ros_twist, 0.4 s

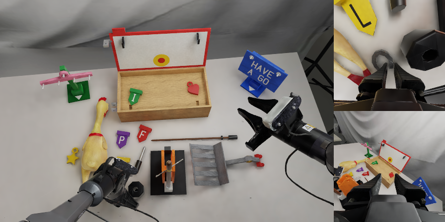R 353 -190 338, 74 54 -40, 64 -75 17, 31. L 210 183 15, -11 7 -99, -56 -83 0, 17. Camera 94 30 899, 43 -4 -90, -9 -100 0

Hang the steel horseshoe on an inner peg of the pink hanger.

right_twist: {linear: {x: 0.000, y: 0.000, z: 0.000}, angular: {x: 0.00, y: 0.00, z: 0.00}}
right_gripper: {position: 0.032}
left_twist: {linear: {x: -0.002, y: -0.004, z: 0.027}, angular: {x: 0.00, y: 0.00, z: 0.00}}
left_gripper: {position: 0.000}
